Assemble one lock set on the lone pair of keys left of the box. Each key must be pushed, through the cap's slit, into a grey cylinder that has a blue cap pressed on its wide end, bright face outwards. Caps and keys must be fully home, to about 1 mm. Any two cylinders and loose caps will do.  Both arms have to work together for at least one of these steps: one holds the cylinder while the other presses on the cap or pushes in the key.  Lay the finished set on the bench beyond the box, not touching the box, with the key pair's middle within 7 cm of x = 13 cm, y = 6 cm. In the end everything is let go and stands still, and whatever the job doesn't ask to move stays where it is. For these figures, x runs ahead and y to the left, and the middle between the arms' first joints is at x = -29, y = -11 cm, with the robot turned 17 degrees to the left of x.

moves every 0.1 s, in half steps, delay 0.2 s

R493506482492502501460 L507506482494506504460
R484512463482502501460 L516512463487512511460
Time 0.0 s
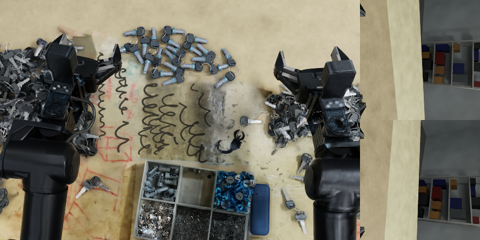C575 R564719352490525596599501510107e570719217 L453722357519528594598499480107e432719224

R473514448476502502460e513498489 L523516446483518515460e441488490
R468516440474504500460e513498491 L526516438481520517460e433484492
R481508459482500497460 L513512457487514515460
R477508459482500501470 L519510457487514513464
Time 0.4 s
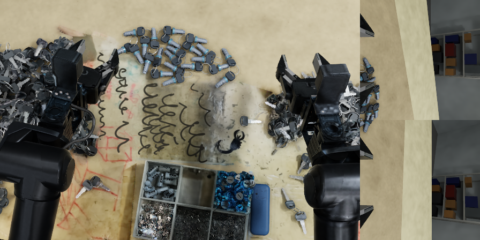C575 R561722344492539592600503507059e570719216 L456725349525540588596504471059e426718223

R475516446474504500486 L524518442481518515480
R476504461484504501500e494500506 L519508459489516511492
R476500461484502503500e493500510 L519508459489516511500
R482514445474504500500 L522518442481518517500
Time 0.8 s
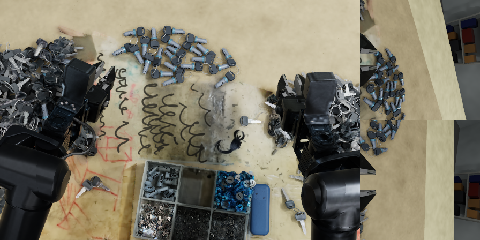C575 R556726334494554584600503505023e567719216 L459728339530552580591510460017e418716223

R482504463484504501500 L519508459487514513500
R474502464484502503500 L522504461489516511500
R475514446474504502500e536492524 L525514446483520515500
R491514454476504498500e543492521 L520508461489514511500
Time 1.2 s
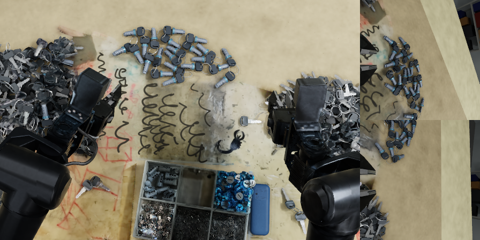C575 R551728325495565576600505502022e564719218 L463731329532564570585513449016e414713225

R488516443472504498500e533492520 L520506461487514511500
R484520433466506498500e533492514 L523514444481518517500
R487518447472504500500 L520504463489516513500
R482524443470504500500 L506506468489512515500
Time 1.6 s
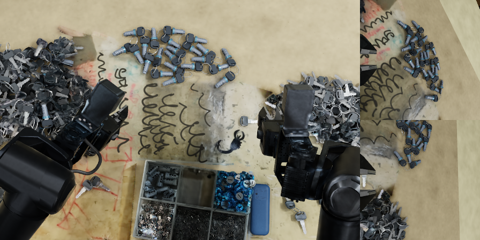C575 R547731316497575566600505499022e571718221 L467735319533575558577513438016e410710230

R482528437470502496500 L511514453483516517500
R493524446477498491500e669402539 L506510464487514515500e463450552
R494524444475500490500e624396554 L506510466487514517500e475450554
R484520439474502494500 L517516449481518517500
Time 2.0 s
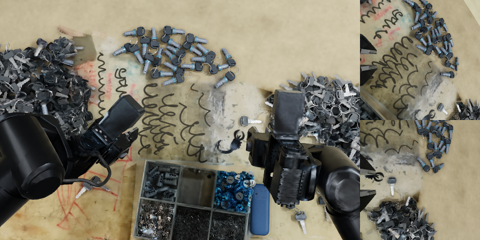C575 R541734306495586550600508495022e594708224 L471737309532583546568513428016e402702240

R491512460484498493500 L512512467487514513500
R487510461482498495500e531440548 L512512467489514513500
R479514447474502498500e526436556 L517516449483518517500e507464552
R488508465484500497500 L512514461487514515500e505464546
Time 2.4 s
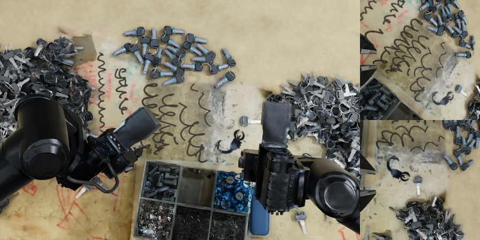C575 R538738294498594534600505492022e610693234 L474739300528590533559511420016e400694250

R486506467486500497500 L508512469489512513500
R481510455480504499500 L512514461485514513500
R484510461482502499500 L516514461487514513500
R493504480492500499500 L509506481495508508500e504464534
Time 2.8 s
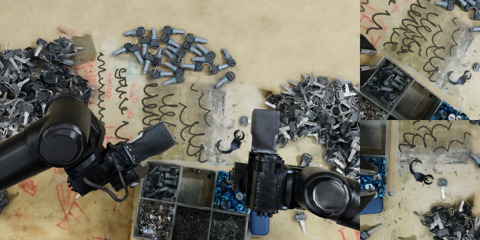C575 R534741284499598518599503489022e612685242 L477742290522596519549506413016e401688258

R491504483492500499500e499480520 L507506486494506506500e500460532
R489504477490500501500e497480522 L503504484495508508500
R491502483492500501500 L507506480494508506500
R491504485492500501500 L507504486496506504500
